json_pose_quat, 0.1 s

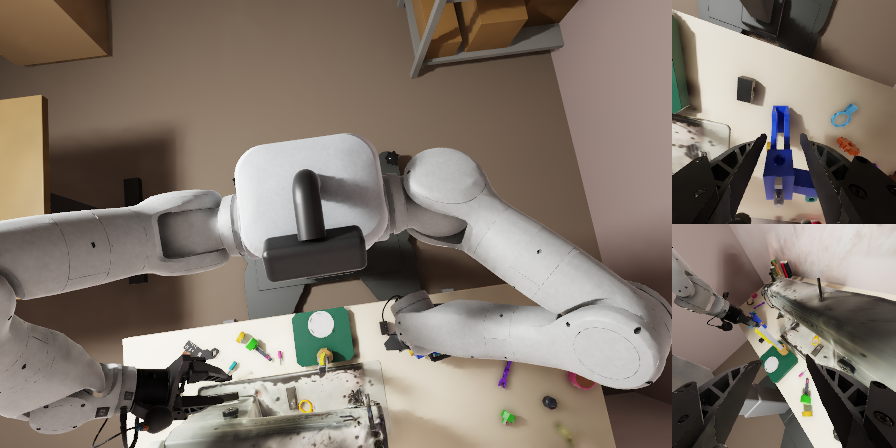R 280 -226 261, 25 76 -60, 72 -56 -41, 60. L 267 189 61, 26 10 -96, -28 96 3, 47. Camera 113 18 1047, -16 2 -99, 14 99 0
{"right": {"position": [0.280, -0.226, 0.261], "rotation": [0.348, -0.838, -0.315, -0.279], "gripper": 0.060}, "left": {"position": [0.267, 0.189, 0.061], "rotation": [0.138, -0.138, 0.980, 0.033], "gripper": 0.047}}

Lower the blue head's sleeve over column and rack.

{"right": {"rotation": [0.347, -0.838, -0.315, -0.278]}, "left": {"position": [0.269, 0.189, 0.059], "rotation": [0.138, -0.138, 0.980, 0.032], "gripper": 0.048}}
